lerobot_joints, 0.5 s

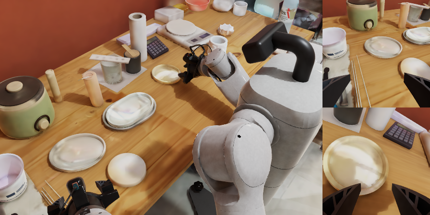R joints 86 94 -81 -123 -58 53 46, 475 -284 44, 79 -18 -58, 9 -91 40, 45. L joints 129 -64 -167 -128 -16 51 -82, 257 412 177, 76 -32 -56, -37 -93 3, 90. Camera -131 570 810, 47 -55 -69, -75 -66 1
{"right_j1.pos": 86.4, "right_j2.pos": 93.6, "right_j3.pos": -80.8, "right_j4.pos": -123.2, "right_j5.pos": -58.3, "right_j6.pos": 53.1, "right_j7.pos": 46.1, "right_grip.pos": 50, "left_j1.pos": 129.2, "left_j2.pos": -64.1, "left_j3.pos": -166.6, "left_j4.pos": -128.3, "left_j5.pos": -16.0, "left_j6.pos": 50.6, "left_j7.pos": -82.4, "left_grip.pos": 100}

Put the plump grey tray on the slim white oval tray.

{"right_j1.pos": 85.3, "right_j2.pos": 93.9, "right_j3.pos": -68.9, "right_j4.pos": -123.9, "right_j5.pos": -46.4, "right_j6.pos": 56.1, "right_j7.pos": 40.3, "right_grip.pos": 50, "left_j1.pos": 129.2, "left_j2.pos": -64.1, "left_j3.pos": -166.6, "left_j4.pos": -128.3, "left_j5.pos": -16.0, "left_j6.pos": 50.6, "left_j7.pos": -82.4, "left_grip.pos": 100}
